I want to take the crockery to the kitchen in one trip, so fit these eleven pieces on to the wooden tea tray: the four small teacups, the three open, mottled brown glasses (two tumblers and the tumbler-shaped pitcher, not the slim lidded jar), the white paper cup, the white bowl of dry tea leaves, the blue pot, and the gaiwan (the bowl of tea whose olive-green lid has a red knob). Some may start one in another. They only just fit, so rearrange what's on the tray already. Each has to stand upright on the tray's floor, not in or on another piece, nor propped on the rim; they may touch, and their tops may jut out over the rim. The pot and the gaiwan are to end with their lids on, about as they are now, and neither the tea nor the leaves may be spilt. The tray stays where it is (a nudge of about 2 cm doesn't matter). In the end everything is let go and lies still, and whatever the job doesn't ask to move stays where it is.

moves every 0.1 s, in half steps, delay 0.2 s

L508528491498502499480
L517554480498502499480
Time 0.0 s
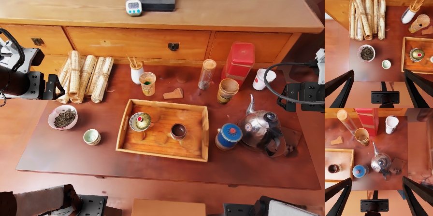C558 R589602321502588547600501495098 L412603330502590544600499498098

L525570471498502499490
L520538475
L518536478506500501500
L519548484508500502500
L522560479
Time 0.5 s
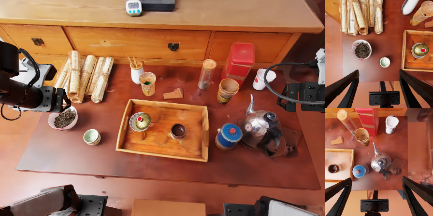C558 R589602321502588547600501495098 L415616327504590543600498495079

L522564479504498500500
L521566480506498501500
L519560481506498501500
L516560482506498501500
L517564484507496500500
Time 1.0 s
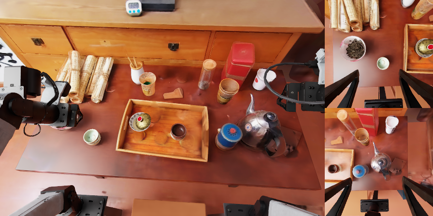C558 R589602321502588547600501495098 L420631324504590544600499493079

L515562483504496500500
L513560487
L510554492504496500500
L508550491504496500500
L505538491
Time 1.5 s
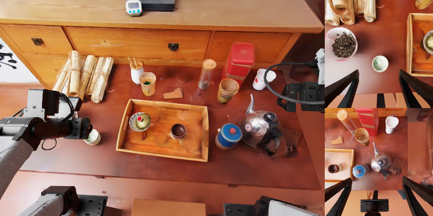C558 R589602321502588547600501495098 L424646321504589546600499493079

L503526502
L502520508506498501500
L501518510
L500520507
L500518507
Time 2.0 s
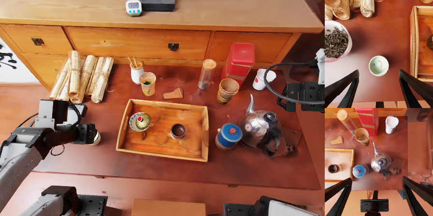C558 R589602321502588547600501495098 L424653321503587548600500493079

L500518507
L500516507
L500516507
L501510503
L500506500
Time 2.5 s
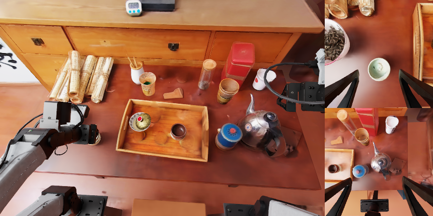C558 R589602321502588547600501494098 L424656323503587548600500494079

hold
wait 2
L500514500
L500524500
L499532497
L500530496
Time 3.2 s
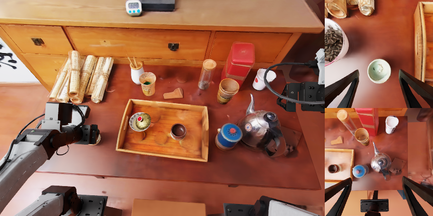C558 R589602321502588547600501494098 L424659323503587549600500494079

L502520497
L501516498
L500516500
L498518499
L499514497
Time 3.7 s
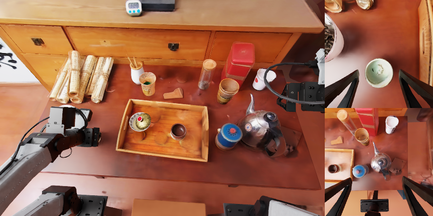C558 R589602321502588547600501494098 L425663323503587549600500494079

L500512500
L500514504
L501514503
L500510500
hold
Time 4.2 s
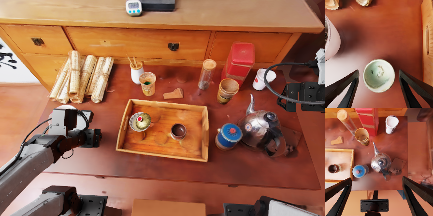C558 R589602321502588547600501494098 L425666323503587549600500494079

hold
hold
L500500500501498498495
L500500500501498498495
L500500500500500500494
L500498500500500500494
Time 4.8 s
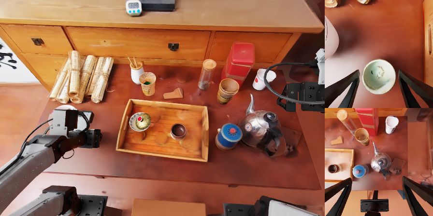C558 R589602321502588547600501494098 L425667323503587548600500494074

L500498500500500500494
L499498502500500500494
L499498502500500500494
L500498500500500500494
L499498502501500498494
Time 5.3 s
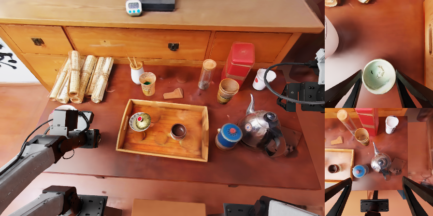C558 R589602321502588547600501494098 L425667323503587548600500494064

L499498502501500498494
L500498500500500500494
L502498501500500500495
L499498502501500498495
L502450515507500500507
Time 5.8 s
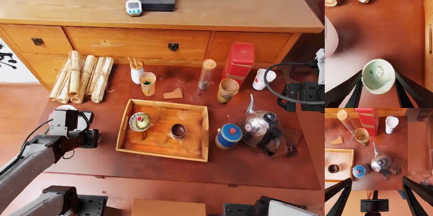C558 R589602321502588547600501494098 L424667323503588548600500494060

L504402528513502498500
L517380529515504498500
L530374532521508496500
L553404513514510497500
L567426506511510497500
L573434503509510496500
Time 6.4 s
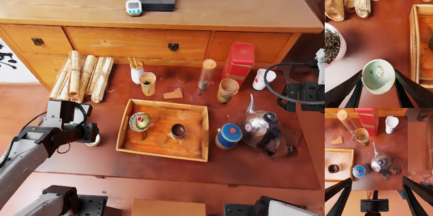C558 R589602321502588547600501494098 L429653324506587548599500489060

L573442500508506498500
L574448498507504497500
L571456499504500498500
L572462497504500498500
L575460499504500498500
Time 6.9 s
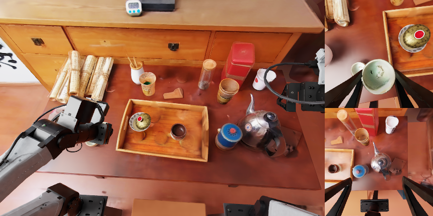C558 R589602321502588547600501494098 L446647320511588546597500477060

L568462499
L570464500507498497500
L573468500505500499500
L568470499
L571478503504500498500
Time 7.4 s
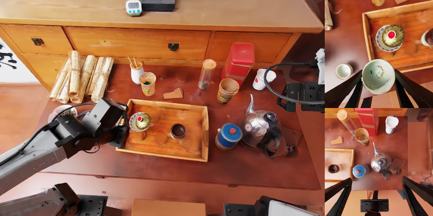C558 R589602321502588547600501494098 L462645317513589544596501471060

L572482504505502496500
L568486504505502496500
L556494508508500495500
L544500513509498494500
L534504514508498495500
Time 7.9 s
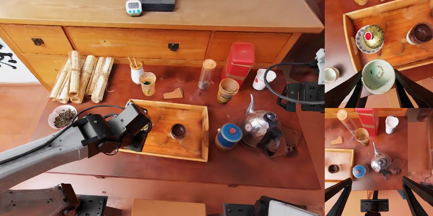C558 R589602321502588547600501494098 L475647315514589543594502466060

L521508512505498496500
L512512512
L506514509
L503518507
L500516507
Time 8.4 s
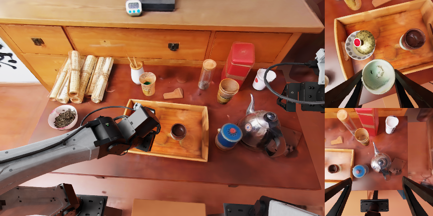C558 R589602321502588547600501494098 L481650317517588545594499466060

L500516507
L502516508
L500510507
L497506505
L497500505
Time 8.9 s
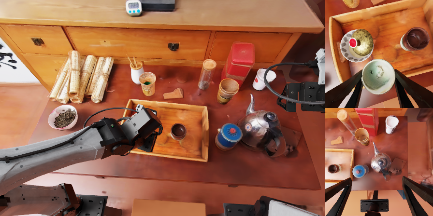C558 R589602321502588547600501494098 L482653317517588545594499466060

L497500505
L497500505
L497500505
L497500505
L497500505
L498500503
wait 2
L502512501
L503524499
L498534499
L498534496
L498530496
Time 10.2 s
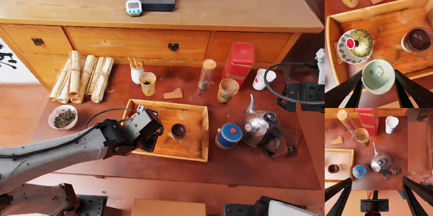C558 R589602321502588547600501494098 L482656318516587546594500467060

L499528497
L499528497
L499528497
L498520496
L498518496
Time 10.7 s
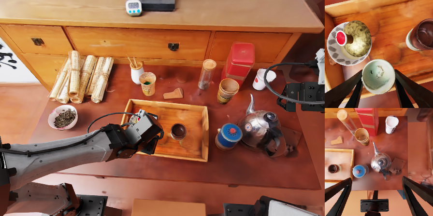C558 R589602321502588547600501494098 L482662318516587546594500467060

L499516497
L499518497
L498514496
L501514498
L503514499
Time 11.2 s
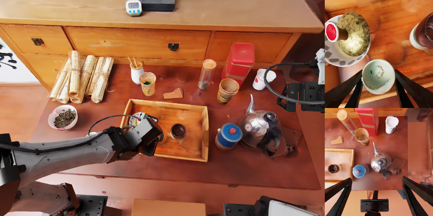C558 R589602321502588547600501494098 L482666318516588546594500467060

L503516499
L499510497
L499504497
hold
hold
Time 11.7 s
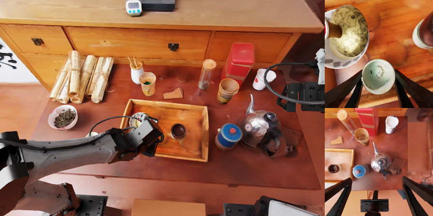C558 R589602321502588547600501494098 L482668318516588546594500467060

L501500498500500500514
L501500498500500500509
hold
hold
hold
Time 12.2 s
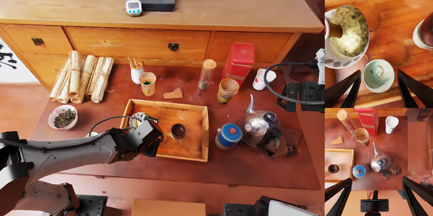C558 R589602321502588547600501494098 L482668318516588546594500467070

hold
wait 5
L511454509503500495510
L525408517507500488510
L529372522509500485506
L532348524511500481500
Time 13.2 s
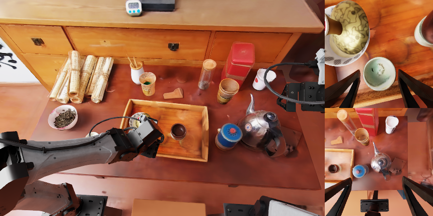C558 R589602321502588547600501494098 L481667317513589543594503467079

L529370518508504486500
L530394516506508490500
L541422518507520492500
L554438519506530494500
L561458519501538498500
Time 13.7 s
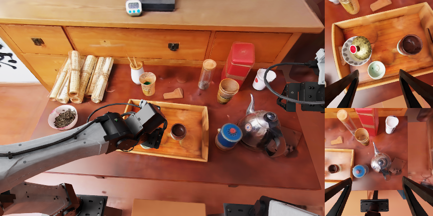C558 R589602321502588547600501494098 L486646320518587547594499465079

L562476517499542502500
L563488515499544502500
L564488513499546502500
L567488517499546497500
L567486520499546497500
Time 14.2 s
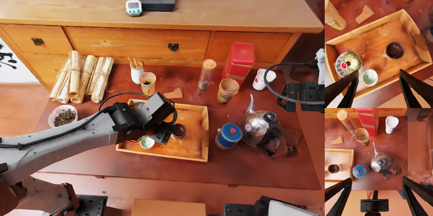C558 R589602321502588547600501494098 L497644323526587541584501445079

L566494519499546497500
L566498519502546497500
L556510515500540496500
L544514515500532496500
L534512514500524496500
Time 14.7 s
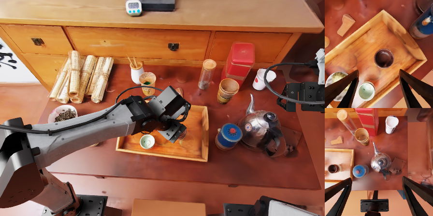C558 R589602321502588547600501494098 L508647326534588533568502426079

L528506515500516496500
L524502515501512494500
L521500515500508493500
L518500513500506493500
L515504514500504493500
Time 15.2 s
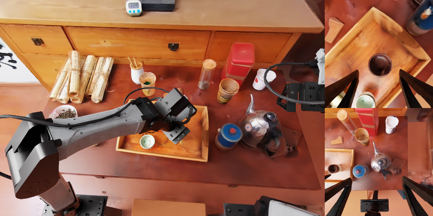C558 R589602321502588547600501494098 L511653327536588530561502421079

L513506513500504496500
L510510511
L506508509
L505504508
L505498508
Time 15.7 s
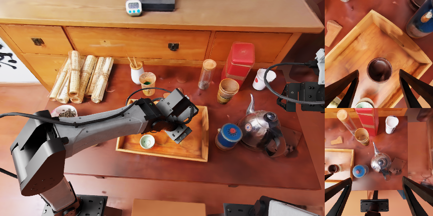C558 R589602321502588547600501494098 L513655328537588530561501421079

L505496508
L503496507
L503496507
L503496507
L503496507
L503496507
L504496505
L505496503
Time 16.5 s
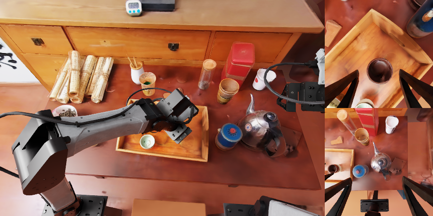C558 R589602321502588547600501494098 L513655328537588530561501420079

L505496503
L505496503
L505496503
L505496503
L505496503
L505496503
L504494505
L505492503
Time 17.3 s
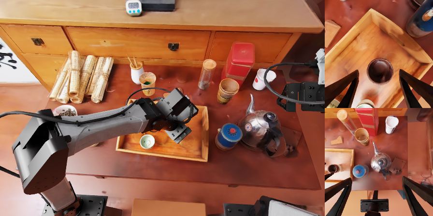C558 R589602321502588547600501494098 L513655328538588529560501420079

L504492505
L505492503
L505492503
L505492503
L505492503
L505492503
L505492503
L507504500
L509518496
L505530496
L496538491
L488538488494500506500
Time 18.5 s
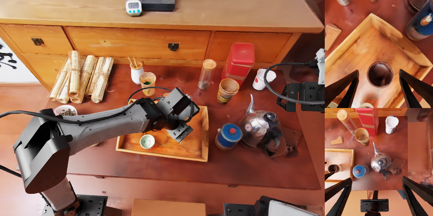C558 R589602321502588547600501494098 L515655330540586531560501420079

L486540484494500506500
L488538486494500506500
L489540484494500506500
L489540487495500504500
L489542487495500504500
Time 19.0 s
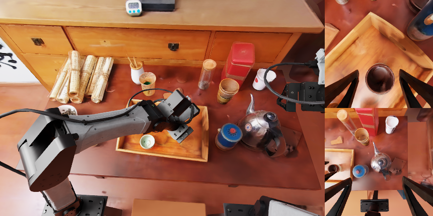C558 R589602321502588547600501494098 L516658330541586530559500420079

L489538484495500504500
L486532484494500506500
L486526484494500506500
L488522486496500507500
L488522486496500507500
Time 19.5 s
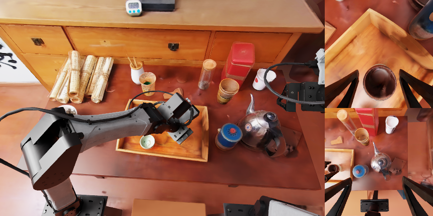C558 R589602321502588547600501494098 L516661330541586530559500420079

L488522486497500505500
L487522487497500505500
L487522487497500505500
L488520486496500507500
L488520486496500507500
L487520487497500505500
L487520487497498505500
L487520487496500507500
L487520487496500507500
L487520487497498505500
L488520486497500505500
L487520487496500507500
L487520487496498507500
L487520487497498505500
L487520487497500505500
L487520487497500505500
L487520487496498507500
L487520487496500507500
L487520487497498505500
L487520487497498505500
L487520487497498505500
L483524485497498505500
L480530483496500507500
L483522485496500507500
L490512489497498505500
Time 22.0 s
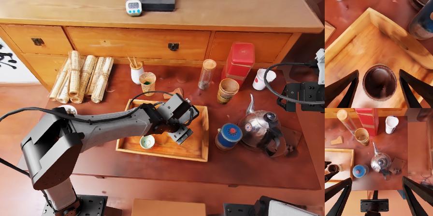C558 R589602321502588547600501494098 L515662329541586530559500420079

L492510490
L492510493
L492510493
L492510490
L492510490
L492510493
L492510493
L491510492
L492510493
L492510493
L494510491
L494510491
L492510493
L491510492
L491510492
L491510492
L491510492
L491510492
L492508493
L494508494
L496508495
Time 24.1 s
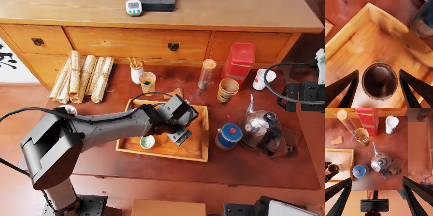C558 R589602321502588547600501494098 L515663329540587530559500420079

L496506495
L496506495
L496506495
L496506495
L496506495499500502495
L496506495499500502495
L496506495499500502494
L496506495499500502494
L496506495499500502494
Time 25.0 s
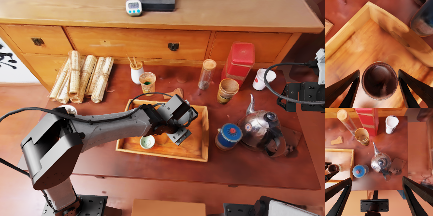C558 R589602321502588547600501494098 L515663329540587529559500420074

L498506496499500502494
L499502497500500500494
L499502497500500500494
L499502497500500500494
L500500500500500500494
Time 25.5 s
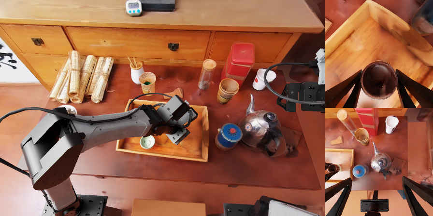C558 R589602321502588547600501494098 L514663329539587529560500420063

L500500500500500500495
L501500498500500500495
L512454507503500495507
L523406516506500490500
L536392517509506489500
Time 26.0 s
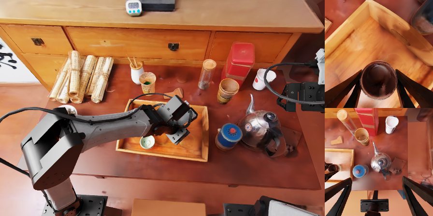C558 R589602321502588547600501494098 L514663328538588528560500420063

L554382523512510484500
L574412517510524487500
L589442512508536491500
L577472505506534494500
L558506498502530497500
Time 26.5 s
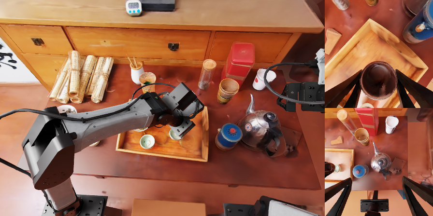C558 R589602321502588547600501494098 L522650331541587528555501416063

L548512499502526497500
L547506503504522493500
L542502504505516491500
L536496506505512491500
L532496505503510490500
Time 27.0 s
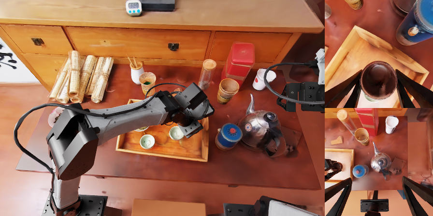C558 R589602321502588547600501494098 L527657331541589521544500410063

L529496506502508492500
L525496506502508492500
L525496506504506493500
L525496506504506493500
L521498504503506495500
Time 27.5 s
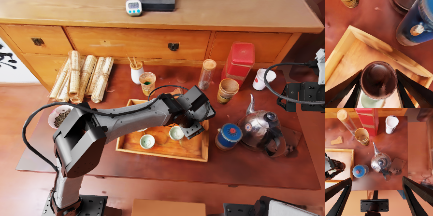C558 R589602321502588547600501494098 L529660331542588520543500410063

L518496504503506495500
L518490504504506493500
L518488504504506493500
L517488503501506494500
L515490502501506494500
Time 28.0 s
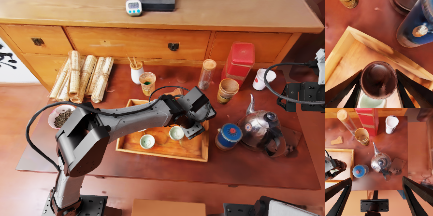C558 R589602321502588547600501494098 L530662331543588520543500410063

L516488500503506495500
L515488502503506495500
L515488502503506495500
L515488502503506495500
L515488502503506495500
L515488502503506495500
L515488502501506494500
L513490501
L511490502
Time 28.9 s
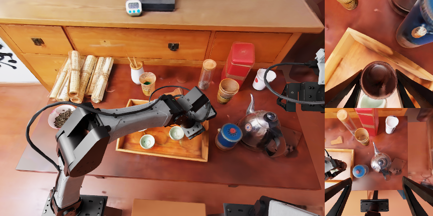C558 R589602321502588547600501494098 L530662331543588520541500409063

L510490503
L510490503
L509490505
L507490504
L509490505
L509490505
L509490505
L509488505
L507488504
L507490504
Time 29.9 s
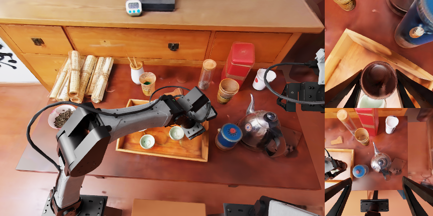C558 R589602321502588547600501494098 L531662331544588519540500408063

L505492503
L505492503
L504502500
L503512499501500498500
L500518496
L494528491
L490536489496500507500
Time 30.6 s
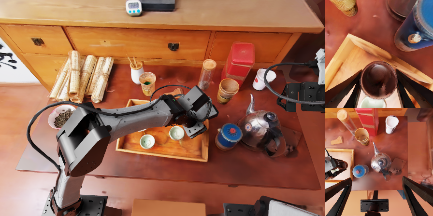C558 R589602321502588547600501494098 L533661332547586521540501408063

L487540490496498507500
L489534491497498505500
L488532493
L490532494
L490532494
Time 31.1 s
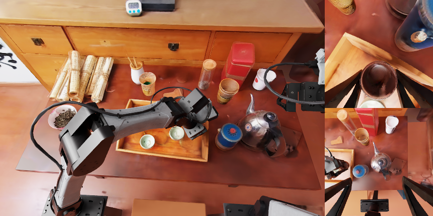C558 R589602321502588547600501494098 L533664332547586521540501408063

L488530493497498505500
L486524492497498505500
L486520492
L488518493
L488518493
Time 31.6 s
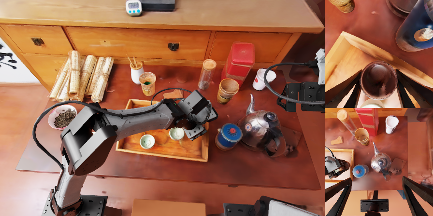C558 R589602321502588547600501494098 L533666332547586521540501408063

L488516493
L488516493
L488516493
L488518493
L488516493
L490514494
L493510496
L491510495
L492510498
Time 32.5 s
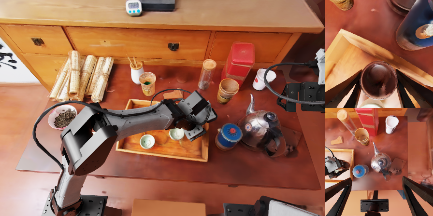C558 R589602321502588547600501494098 L533666332546586520540500408063

L492510498
L492510498
L492510498
L492510498
L492510498
L494506499
L497502501
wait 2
L497502501500498500514
L499500502500498500508
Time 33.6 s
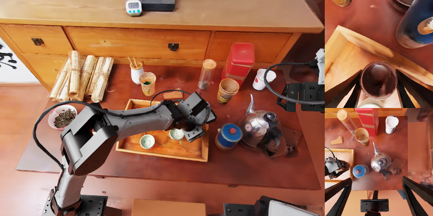C558 R589602321502588547600501494098 L532667331545587520540500408063

hold
hold
hold
hold
hold
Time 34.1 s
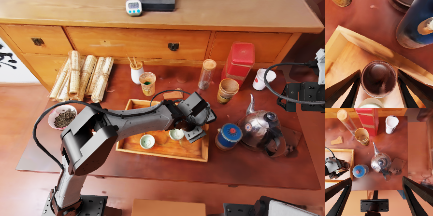C558 R589602321502588547600501494098 L532667331546587520540500408071

hold
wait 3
L508454507503500495500
L518408513508500491500
L515380514508500491500
L514360516511498486500
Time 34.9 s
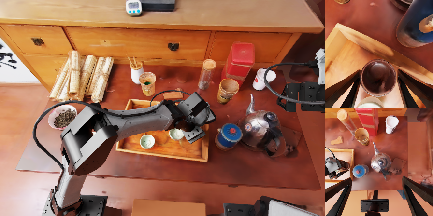C558 R589602321502588547600501494098 L531667330543589518540499408071

L481372507510494487500
L456382504510488487500
L458402503507488488500
L438430498505484491500
L423452500502480497500
